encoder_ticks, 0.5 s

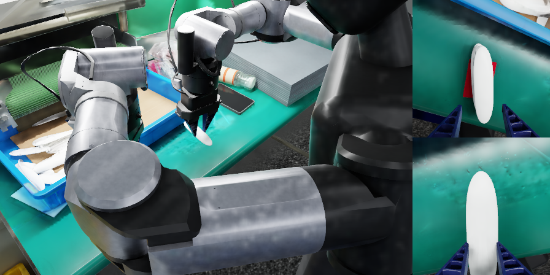R joints -90 -48 64 -103 -85 95 15, 374 -96 85, 13 -8 -99, -50 -86 0, 30. L joints -88 57 -60 -90 90 82 27, 458 107 121, 20 -19 -96, 11 -97 21, 44. Camera 88 496 625, 31 -69 -65, -91 -41 0
1029,1501,2773,881,1085,3129,2223,30,1052,2699,1361,1023,3075,2979,2359,44

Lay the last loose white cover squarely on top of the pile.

925,1648,2822,1083,1061,3106,2088,18,1217,2847,1484,1010,3252,2860,2548,44
